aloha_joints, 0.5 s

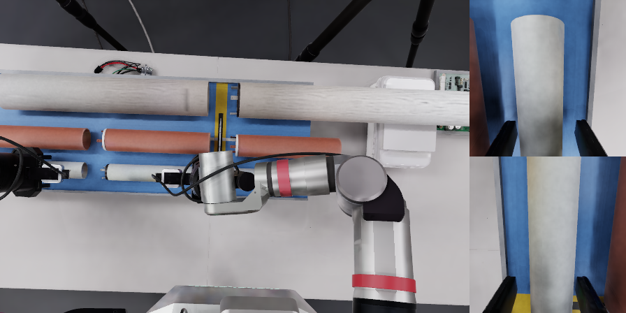R joints -87 -24 88 -96 113 -63 97, 238 80 165, -3 19 -98, 100 1 -3, 59. L joints -38 94 -67 -83 -59 -44 18, 235 487 164, -3 -20 -98, -100 -1 3, 59. Camera 309 23 1095, -1 -2 -100, 5 -100 2
[-0.668, 1.644, -1.172, -1.451, -1.027, -0.773, 0.309, 0.68, -1.521, -0.425, 1.530, -1.682, 1.974, -1.094, 1.686, 0.68]

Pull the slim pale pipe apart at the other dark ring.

[-0.675, 1.726, -1.160, -1.526, -1.009, -0.790, 0.289, 0.70, -1.555, -0.450, 1.502, -1.737, 1.945, -1.131, 1.709, 0.69]
